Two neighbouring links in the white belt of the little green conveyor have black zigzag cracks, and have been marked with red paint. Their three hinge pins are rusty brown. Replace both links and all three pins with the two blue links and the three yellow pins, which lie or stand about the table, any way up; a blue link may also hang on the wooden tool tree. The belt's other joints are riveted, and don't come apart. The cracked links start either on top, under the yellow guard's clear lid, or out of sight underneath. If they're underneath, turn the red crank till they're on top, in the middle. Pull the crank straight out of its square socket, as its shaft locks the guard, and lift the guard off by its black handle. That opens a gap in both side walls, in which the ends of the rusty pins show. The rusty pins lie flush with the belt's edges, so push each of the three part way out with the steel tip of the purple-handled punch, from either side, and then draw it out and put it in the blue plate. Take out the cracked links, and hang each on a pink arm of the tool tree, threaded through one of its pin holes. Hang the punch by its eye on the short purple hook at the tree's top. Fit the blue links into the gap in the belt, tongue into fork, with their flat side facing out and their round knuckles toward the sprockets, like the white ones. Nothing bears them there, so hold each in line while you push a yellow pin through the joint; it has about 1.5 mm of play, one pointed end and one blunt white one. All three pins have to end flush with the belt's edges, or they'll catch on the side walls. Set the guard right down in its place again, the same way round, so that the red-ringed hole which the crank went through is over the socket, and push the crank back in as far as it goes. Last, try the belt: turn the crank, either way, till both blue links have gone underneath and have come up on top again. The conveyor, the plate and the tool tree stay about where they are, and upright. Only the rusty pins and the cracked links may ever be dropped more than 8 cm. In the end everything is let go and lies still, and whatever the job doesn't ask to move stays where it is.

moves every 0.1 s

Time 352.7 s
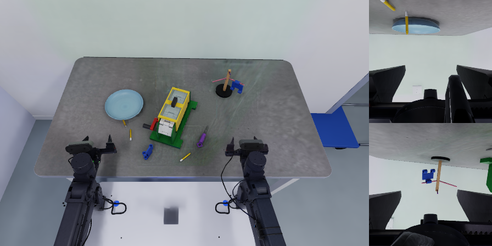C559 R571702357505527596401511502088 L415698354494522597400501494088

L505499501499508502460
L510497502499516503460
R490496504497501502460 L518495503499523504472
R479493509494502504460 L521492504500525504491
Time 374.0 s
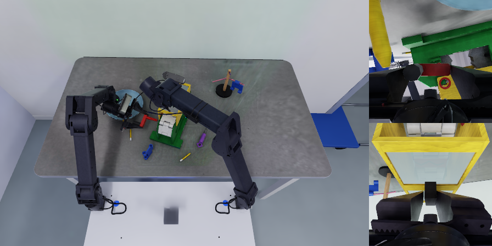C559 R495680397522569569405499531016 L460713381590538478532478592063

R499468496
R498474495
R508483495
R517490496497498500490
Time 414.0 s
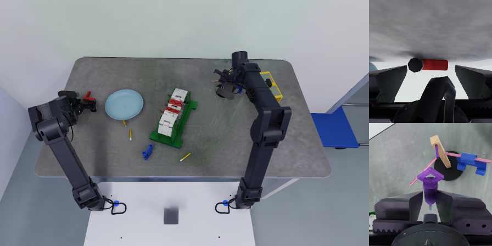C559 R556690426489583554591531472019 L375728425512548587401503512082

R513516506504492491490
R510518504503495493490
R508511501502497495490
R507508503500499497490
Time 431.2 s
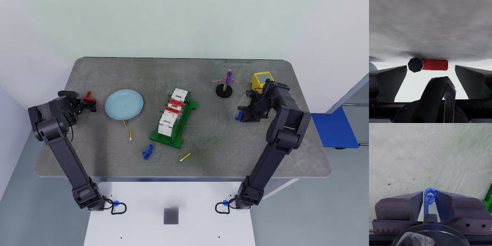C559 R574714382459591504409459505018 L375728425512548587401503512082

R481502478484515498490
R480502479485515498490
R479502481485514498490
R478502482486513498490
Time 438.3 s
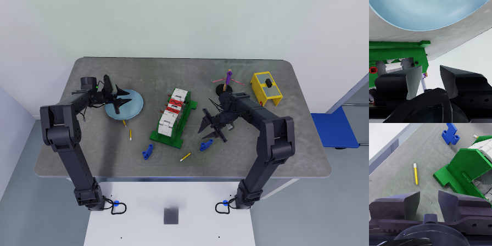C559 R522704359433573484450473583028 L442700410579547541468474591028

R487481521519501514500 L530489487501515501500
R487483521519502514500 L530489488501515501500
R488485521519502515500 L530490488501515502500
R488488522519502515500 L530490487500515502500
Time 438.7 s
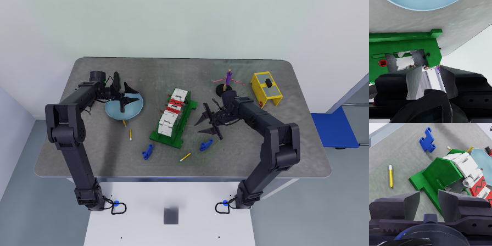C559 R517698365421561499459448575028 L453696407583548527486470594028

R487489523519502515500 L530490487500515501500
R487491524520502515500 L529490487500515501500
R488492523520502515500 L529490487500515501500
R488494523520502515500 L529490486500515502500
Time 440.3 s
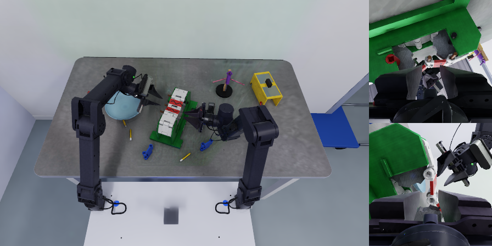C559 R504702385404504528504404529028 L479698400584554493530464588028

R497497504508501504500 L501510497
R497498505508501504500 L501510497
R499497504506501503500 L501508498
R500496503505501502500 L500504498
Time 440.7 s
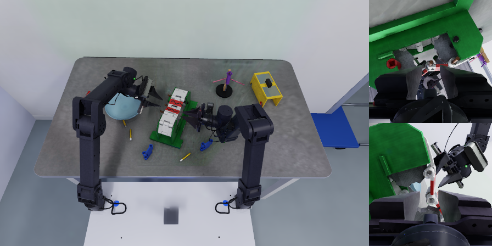C559 R503702386404499528508403525028 L479700400584554493530464588028

R500496502504500501500 L500503497
R501497501503500501500 L500502497
R501497500 L500502497
R501498499 L500501497
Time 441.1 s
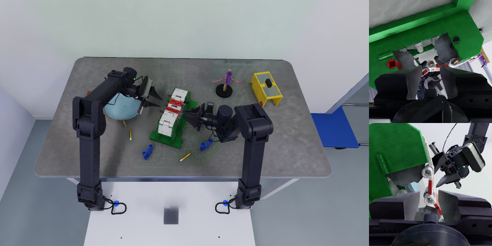C559 R503701386404498528509403523028 L479701400584554493530464588028

L500501498
L500501498
hold
hold
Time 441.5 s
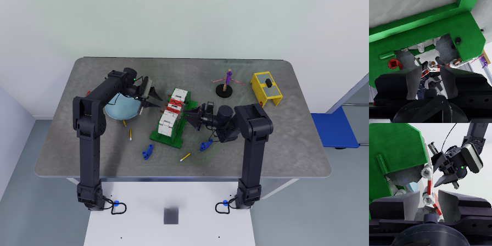C559 R503701386404497528509403522028 L479701399583555492531466589028

hold
R493500502 L506503499
R487499504 L510505499
R486499505 L511506499
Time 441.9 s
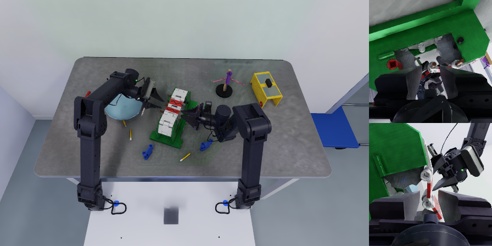C559 R500701386404497526509403521028 L481702398583554491531466589028

R492500504 L506504501
R494501503 L504503502
R493501503 L505503502
R491501503 L506505501
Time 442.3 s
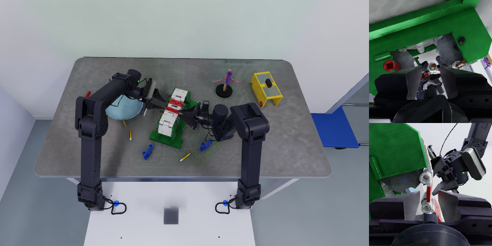C559 R498701387404497526509403521028 L484703398584554491531466589028

R492501504 L506505500
R492501504 L505505501
R493501503 L505505502
R496501502 L502503502
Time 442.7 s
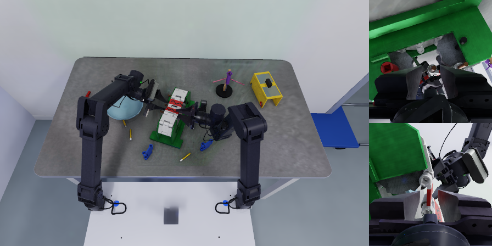C559 R495701388404497526509403521028 L486704398584554491531466589028

R498500502 L500503501
R499500502499501500472 L500502502
R499501502499501500472 L500501502
R499500501500501500487 L500501502
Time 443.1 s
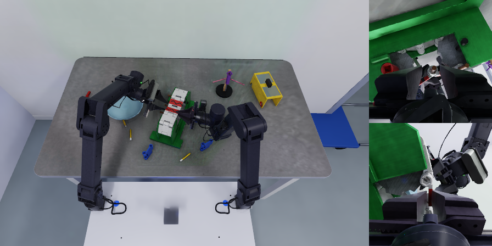C559 R495701388404497527509403521006 L486705398584554491531467589028

R499501501500501500495 L500501502
R499501501500501500495
R499500501500501499495
R500501501
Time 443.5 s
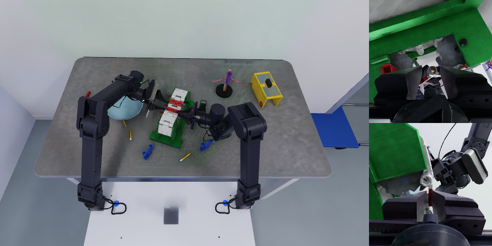C559 R495701388404497527509403521006 L486705398584554492531466589028

R500501501
hold
hold
hold
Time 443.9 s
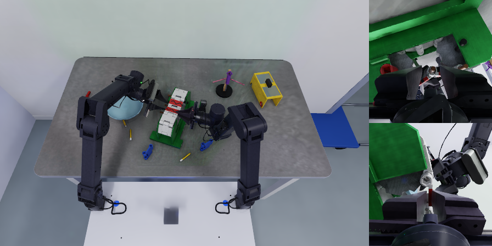C559 R495701388404497527508403521006 L486705398584554492531466589028

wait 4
L499500500
hold
hold
L499500500500500500472
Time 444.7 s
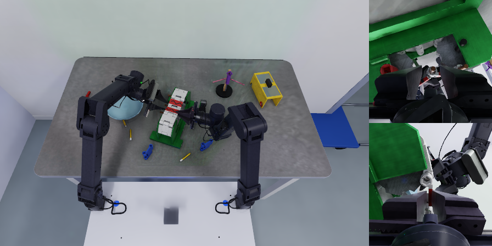C559 R495701388404498527508403521006 L486705398584554492531466589021

L500500500500500500472
L499500501500500500486
L499500500499500500493
L499500499499500500494
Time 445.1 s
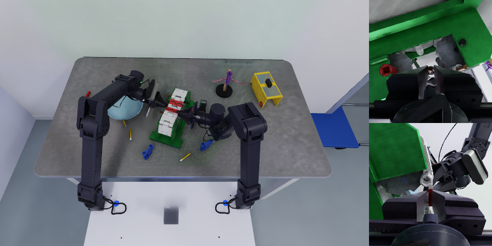C559 R495701388404498527508403521006 L486705399584554492531466589007

L499500499500500500494
hold
hold
L493500502
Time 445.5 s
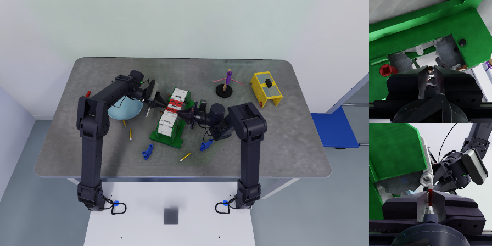C559 R495701388404498527508403521006 L486705399584554492531465589007

L487500504
L483500505
L482500505
L486499504
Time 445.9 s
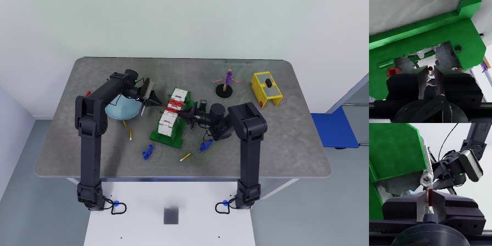C559 R495701388404498527508402521006 L479705401583555493530466589007

L489499503
L492499502
L496499501
L497498500
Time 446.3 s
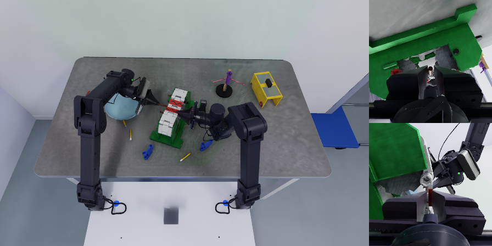C559 R495701388404498527508403521006 L475705402583555493531466589007

L496498501
L495498502
L495498503
L496498502
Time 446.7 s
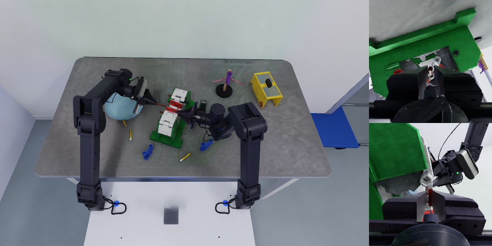C559 R495701388404498527508403521006 L472705403583556492531467589007

L499498501
L501498500
L503497500
L503497501
L503497500
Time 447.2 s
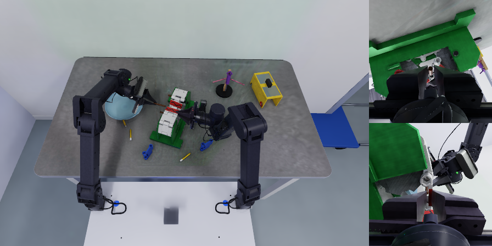C559 R495701388404498527508403521006 L472705403583556492531466589007

L502497500
L502498500
hold
hold
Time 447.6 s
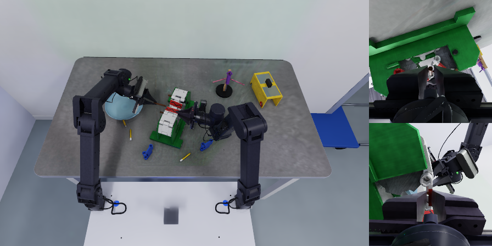C559 R495701388404498527508403521006 L472705403583554492531466589007

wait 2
L490503503498497502494
L478506505495493503494
L470508507493490505494
L467510506493489506494
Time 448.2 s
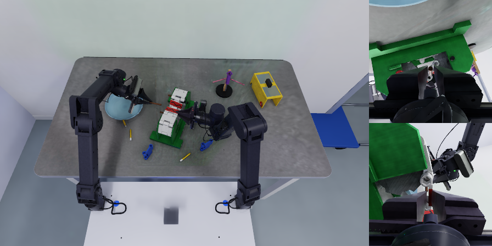C559 R495701388404498527508403521006 L465707405583556496524472593007

L469509505493489506494
L470508506494489506494
L469507507494490506494
L469507506494490507494
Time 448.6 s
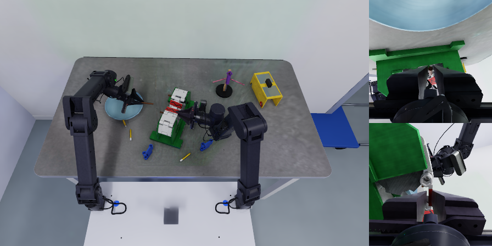C559 R495701388404498527508403521006 L454709407580560502513480597007

L469508505494490507494
L469509505493489506494
L468509505493489506494
L468509505493489506494
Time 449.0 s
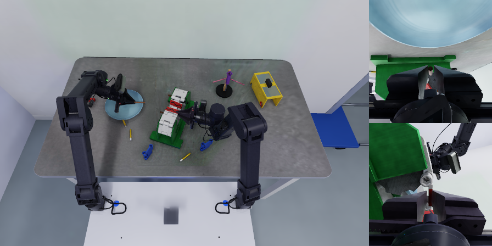C559 R495701388404498527508403521006 L443712409576565508500488599007

L469510505493490506494
L469510505492490506494
L469512504492490506494
L470514503493490506494
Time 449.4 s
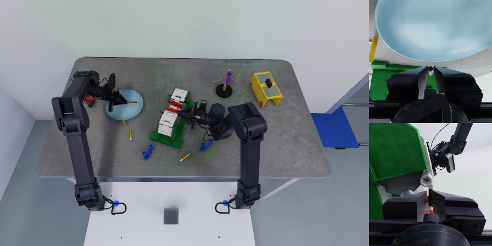C559 R495701388404498527508403521006 L432715411571570511488496599007

L477518502495492505494
L484519502496495504494
L489519502497497503494
L492512501498498503494
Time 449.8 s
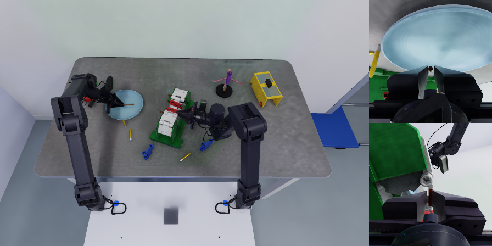C559 R495701388404498527508403521006 L427721412568572512482501598007

L494509501
L495510500
L496512500
L496512500
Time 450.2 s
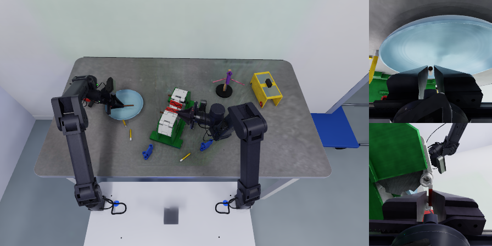C559 R495701388404498527508403521006 L427724412568573512482501598007

L496511500
L496511500
L496510500
L496507500
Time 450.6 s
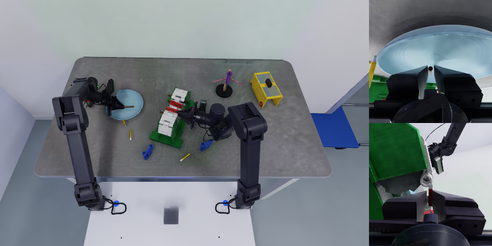C559 R495701388404498527508403521006 L427726412568573512482501598007

L496505499
L496503499
L496503499
L496502500
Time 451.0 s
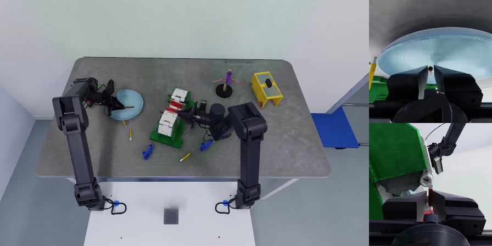C559 R495701388404498527508403521006 L427727412568573512482501598007

L496502500
L497501500
hold
hold
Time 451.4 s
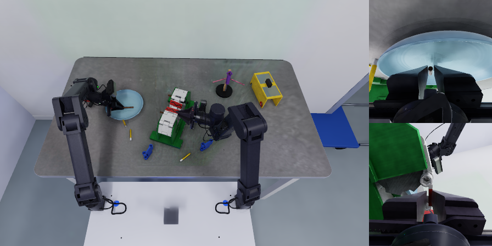C559 R495701388404498527508403521006 L426727412567574512482501598007

hold
hold
L500500500500500500522
L500500500500500500522
L500500500500500500515
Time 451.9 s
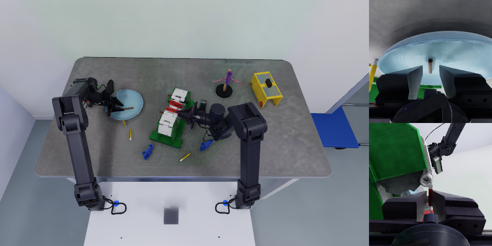C559 R495701388404498527508403521006 L426728412567574512482501598026

hold
hold
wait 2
L503478497502501499500
L506455494505502499500
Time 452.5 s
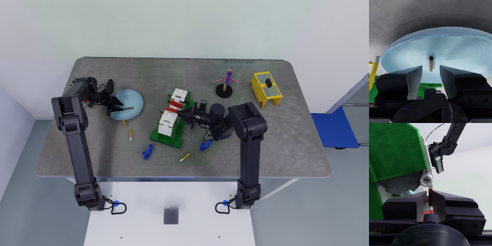C559 R495701388404498527508403521006 L426723411566574513482500598027

L515449486510505497500
L523459479514508495500
L525474479514510494500
L523479483515509495500
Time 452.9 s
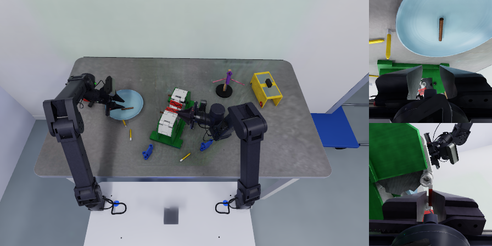C559 R495701388404498527508403521006 L433710404570569518490485598027

L521481484516509495500
L522480484516509495500
L522480484516509495500
L522480484516509495500
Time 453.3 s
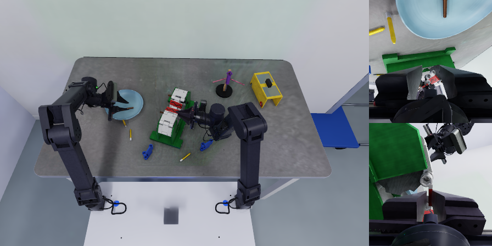C559 R495701388404498527508403521006 L440703397575562522499468595027

L522480484516509495500
L523481483515509495500
L524481483516509494500
L524481483516509494500
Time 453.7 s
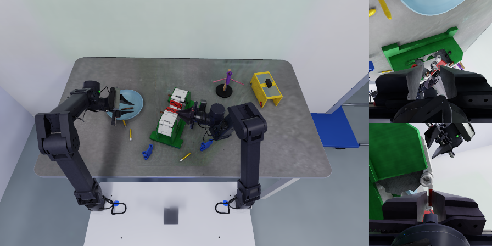C559 R495701388404498527508403521006 L448698390581554524506451587027

L524481484517509494500
L524482484517509495500
L524482484517509495500
L524482484517510495500
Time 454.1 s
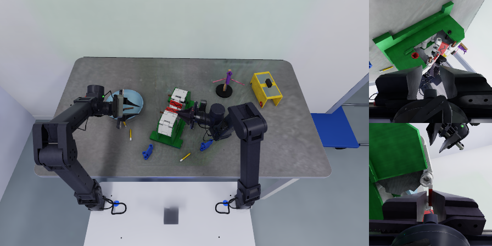C559 R495701388404498527508403521006 L457692383586545525512435575027

L526485485517510494500
L527487485518510494500
L528494492517510494500
L528500499516509495500
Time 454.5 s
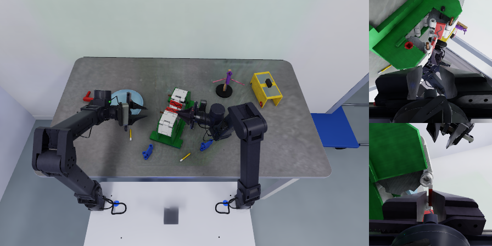C559 R495701388404498527508403521006 L467690379591535522516420558027

L522508506512506496500
L515509509508504497500
L510509509505502498500
L507503504503502498500
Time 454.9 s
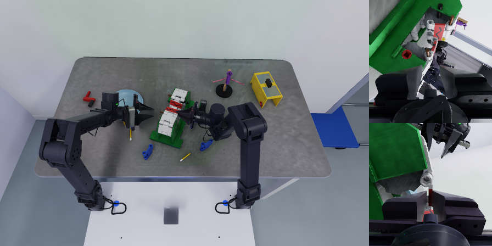C559 R495701388404498527508403521006 L472695382593531521517415550027

L505502504
L505504504
L505504504
L504503504
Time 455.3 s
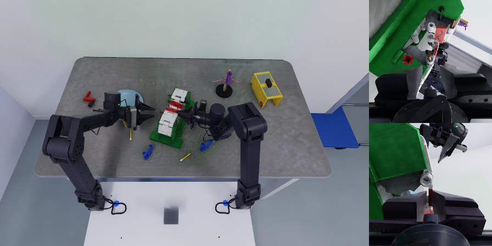C559 R495701388404498527508403521006 L473697384593530521517414549027

L504503504
L504503504501501499500
L504503504
L503501503
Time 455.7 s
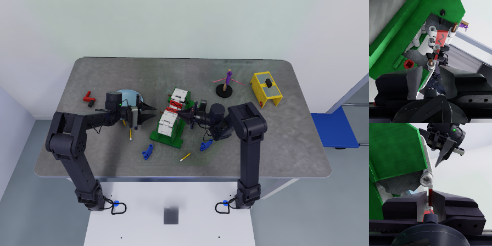C559 R495701388404498527508403521006 L474700386593530521516414549027

L502499501
L502497500
L502498499
L502498499
L502498499
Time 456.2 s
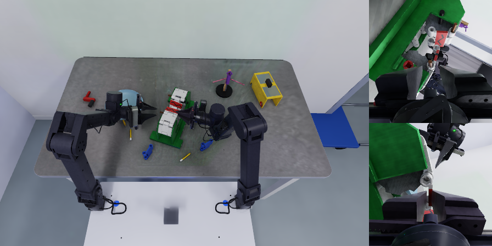C559 R495701388404498527508403521006 L474699386593529521516414548027

L501498499
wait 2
L508501501
L514503502
L518506504
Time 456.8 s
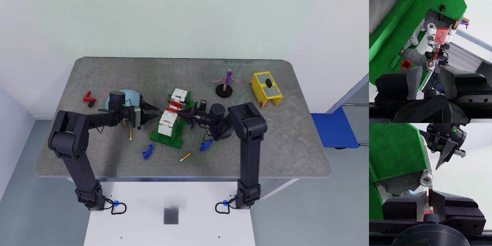C559 R495701388404498527508403521006 L478700386594528519516414548027

L517506506
L510504506
L502502505
L498502504501498501473
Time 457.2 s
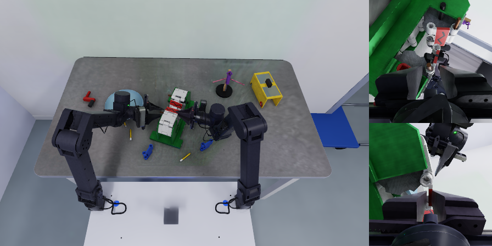C559 R495701388404498527508403521006 L482701386594528519516414548020

L498502503501499501473
L498502503501499501487
L499501503501499501494
L499501503501499501494
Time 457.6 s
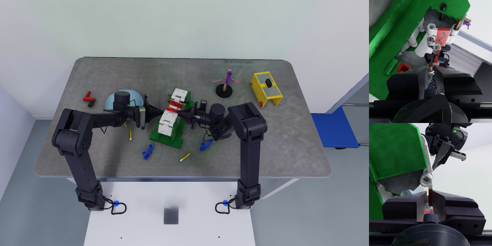C559 R495701388404498528508403521006 L481701387594529519516414548006

L499501502501499501494
L499501502
L499501502
L491501505
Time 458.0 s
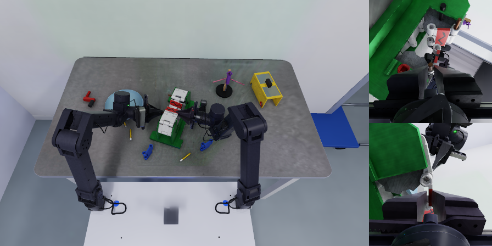C559 R495701388404498528508403521006 L481701387594529519517413547006

L483501508
L478501509
L475501510
L484500505
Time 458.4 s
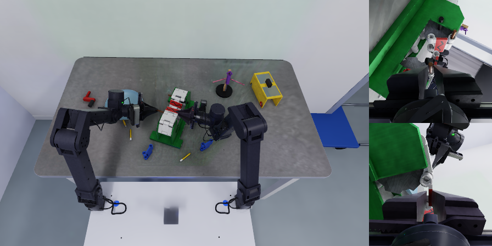C559 R495701388404498528508403521006 L474701390593530521517413547006

L493499501
L495499499
L494499499
L493499500
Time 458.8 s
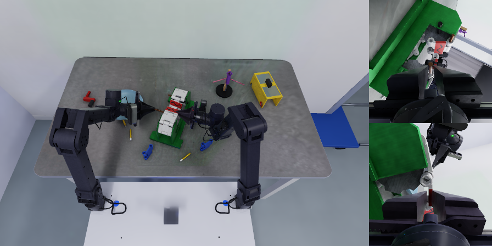C559 R495701388404498528508403521006 L471701392593530523517413546006

L494499499
L495499496498503498494
L495498496498503498494
L498498495498503498494
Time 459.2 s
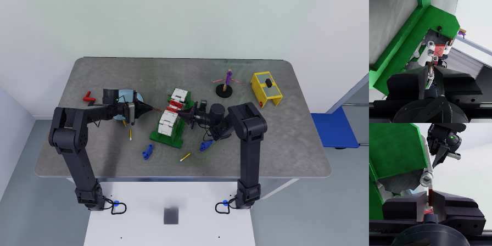C559 R495701388404498528508403521006 L468701393592531523518413546006

L501499494498502498494
L502499493498502497494
L502498494498502497494
L502497495499503498494
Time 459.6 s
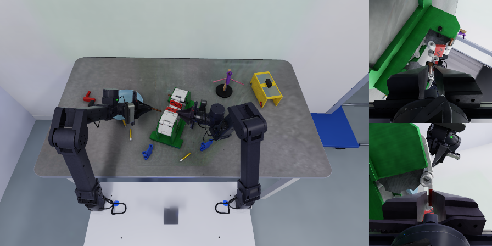C559 R495701388404498528508403521006 L468702393592531523517413547006

L502497494499503498494
L502498495
L501499497
hold
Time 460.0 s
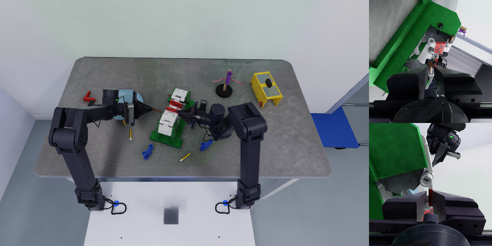C559 R495701388404498528508403521006 L469701392593529521517413547006

hold
hold
hold
L491496506493496502494
L481493512486492503494
